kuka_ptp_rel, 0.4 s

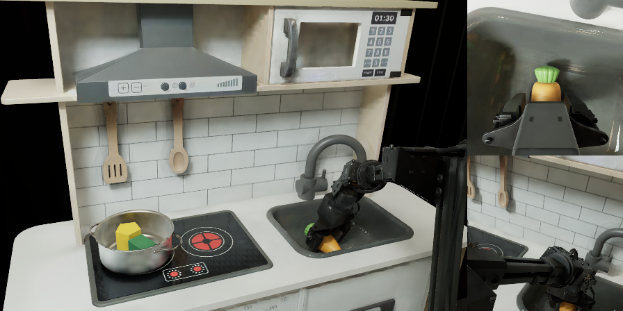R joints -23 16 14 12 43 -37, 355 -127 24, 33 4 -94, 11 -99 0, 50. Camera -193 340 476, 83 -40 -38, -42 -91 3

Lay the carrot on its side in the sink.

PTP_REL {A1 0.32, A2 -6.99, A3 -7.41, A4 -2.00, A5 13.97, A6 3.52}
GRIP(50.2)
